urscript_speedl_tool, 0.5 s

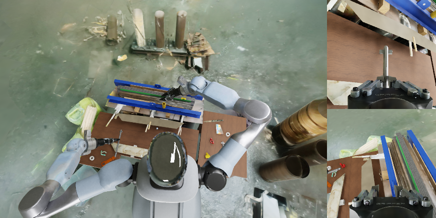R -29 1009 619, -73 67 12, 31 17 93, 32. L -343 1185 380, 61 71 36, 79 -59 -17, 11. Camera 1794, -1 88 47, 100 2 0

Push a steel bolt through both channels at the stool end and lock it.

speedl(in_tool([-0.085, -0.087, -0.151, 0.20, 0.64, 0.67]), a=5) # right
rq_move(171) # right
speedl(in_tool([-0.009, 0.264, 0.078, -0.51, 0.11, -0.20]), a=5) # left
rq_move(255) # left
